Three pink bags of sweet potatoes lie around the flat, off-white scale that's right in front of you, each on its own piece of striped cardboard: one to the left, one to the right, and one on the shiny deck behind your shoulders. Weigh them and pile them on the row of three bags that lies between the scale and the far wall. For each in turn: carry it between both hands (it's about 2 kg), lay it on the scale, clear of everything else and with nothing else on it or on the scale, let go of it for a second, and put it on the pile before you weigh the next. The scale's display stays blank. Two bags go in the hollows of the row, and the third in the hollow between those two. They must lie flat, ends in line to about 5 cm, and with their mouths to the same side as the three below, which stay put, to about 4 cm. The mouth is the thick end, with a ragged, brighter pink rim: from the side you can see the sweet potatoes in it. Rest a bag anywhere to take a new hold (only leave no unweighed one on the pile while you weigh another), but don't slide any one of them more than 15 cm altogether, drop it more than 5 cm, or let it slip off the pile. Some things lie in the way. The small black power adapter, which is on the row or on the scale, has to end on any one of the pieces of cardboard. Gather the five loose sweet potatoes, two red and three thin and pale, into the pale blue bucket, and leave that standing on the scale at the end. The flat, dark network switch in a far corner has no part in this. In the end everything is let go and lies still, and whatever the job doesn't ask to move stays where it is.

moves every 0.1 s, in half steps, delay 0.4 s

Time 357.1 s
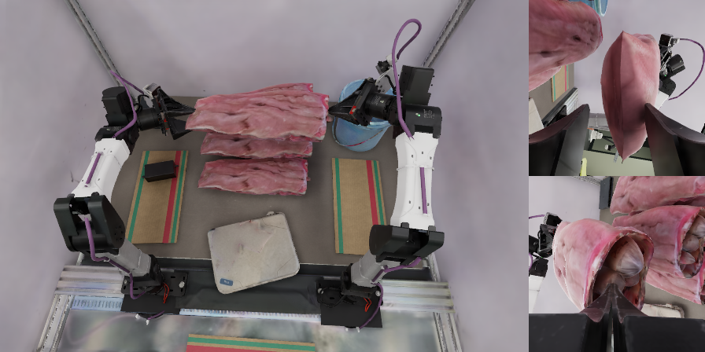C562 R544649384436540566558581508000 L453667391590514540510401513058

R343408522541454524500 L622398464521552481490
R341430518537454522500 L628402458521552483490
R338448514533454520500 L632404452523550485490
R342448496533452520500 L635418439519550487490
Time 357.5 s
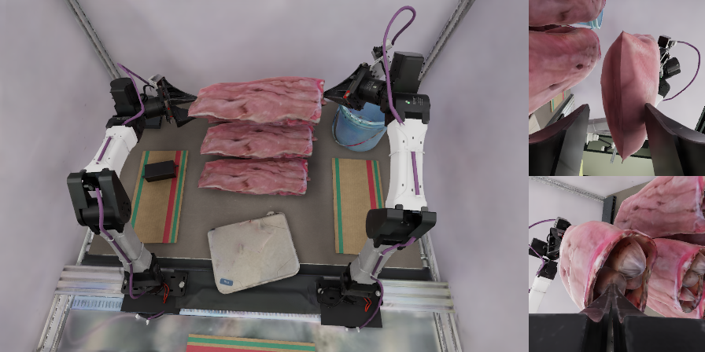C562 R543649396437536569558581512000 L452670404591511540506401513058

R343444482535452520500 L637430427517550487490
R344444463533452518500 L638424413517550489490
R346444453531450519500 L638418407521550489490
R348482453511454516500 L640428409512546491490
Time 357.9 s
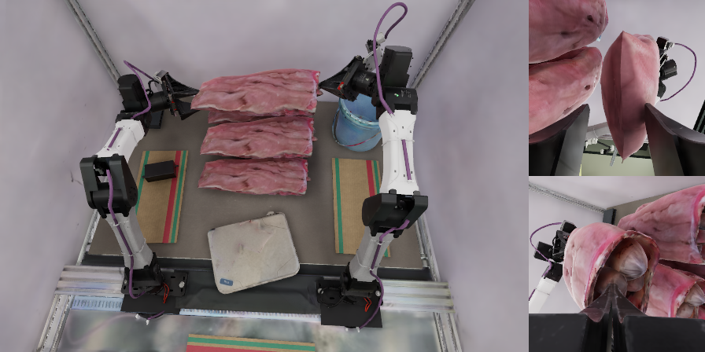C562 R542654408437532571557581514000 L452678416591507540502401513058

R352520455491458512500 L640440415504544492490
R397524477490476504500 L611462443492528494518
R442534503492494496500 L585490474484512497518
R495510520504512492500 L548508494480500499516
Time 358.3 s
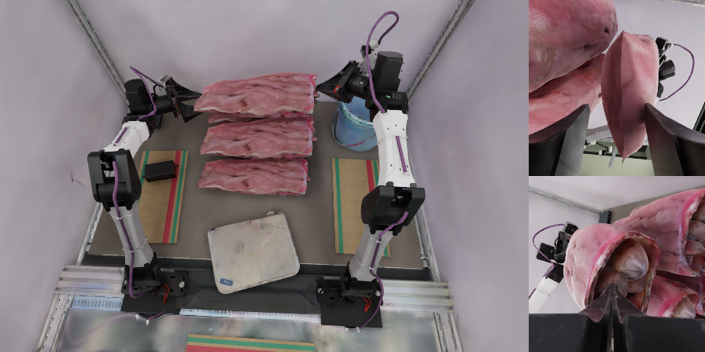C562 R542661412437532571557581514000 L452685419591508540502401515057

R552492538513530485500 L509526516478488501500
R548492536513528485500 L513524513478488501500
R544494536513528485500 L517524511478490501500
R540490534513526485500 L517522511480490501500
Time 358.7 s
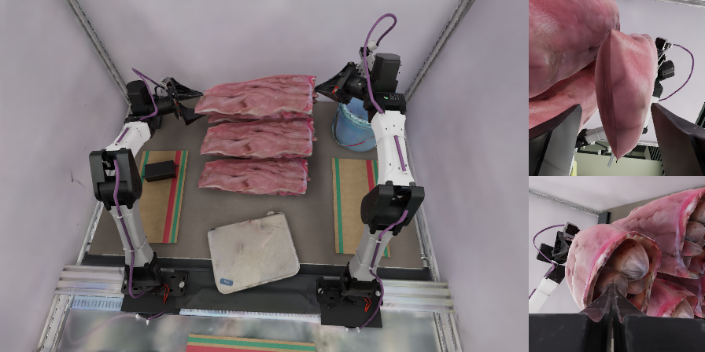C562 R541662412437532571557581514000 L452686420591508540501401516075

R540488532513526485500 L517522511480490501500
R540484532513524487500 L517522511480490501500
R537484530513524487500 L517522511480490501500
R535484528513522487500 L517522511482490501500
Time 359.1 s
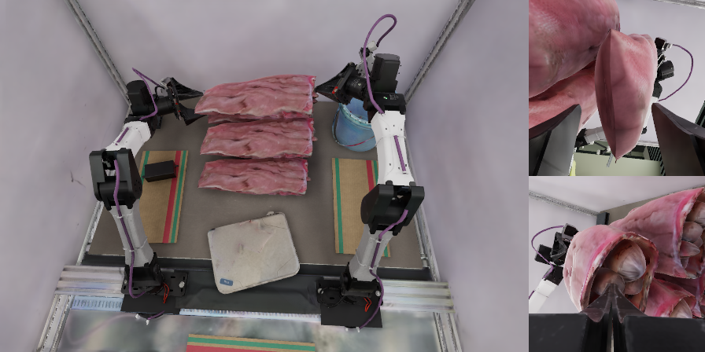C562 R542663413438533571557581512000 L452687420591508540501401517075

R529484525514518489500 L514518509486490501500
R525484519512514491500 L514514507490492500500
R517486513508510494500 L512510503494496500500
R510490506506508496500 L512506497
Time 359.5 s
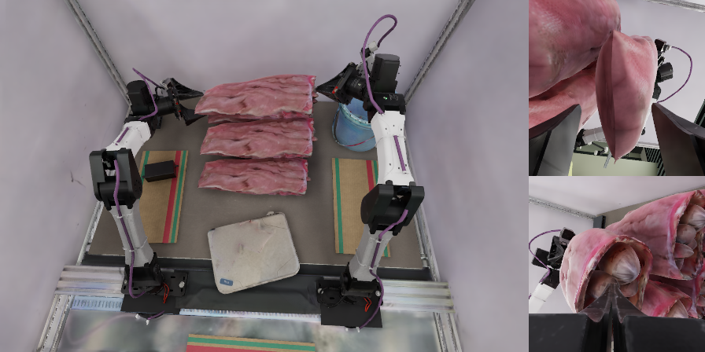C562 R543663414442533574559580511000 L452688420591510541501402521075

R506490500 L510504494
R504490498 L508504492
R500496496 L508500490
R498506498 L506498490502506498500
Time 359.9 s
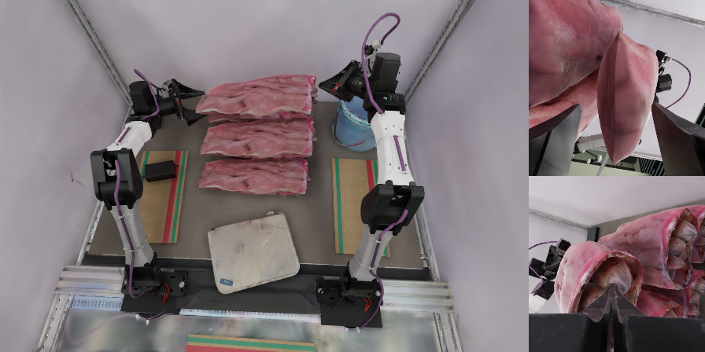C562 R545663417447533578563577511000 L453689422589512545501403525075

R498514500 L506496490502506498500
R498516500 L504494492504506498500
R498514500 L500490494506504500500
R498512500 L498488494506504500500
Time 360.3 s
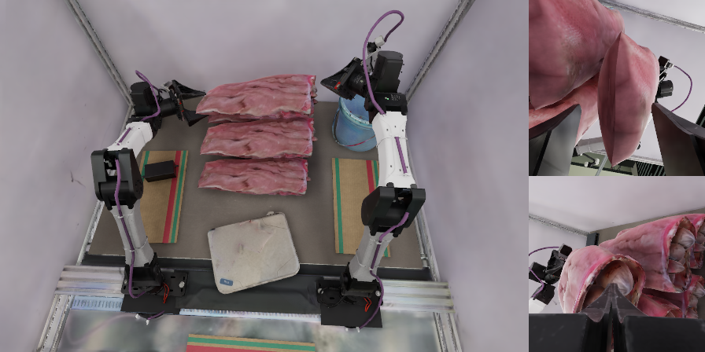C562 R546660417449530580564576512000 L453690422588513545501404527075

R498506500 L498490494506504500500
R498506500 L498490494506504500500
R498504500 L498490494506504500500
R498504500 L498490496506504500500
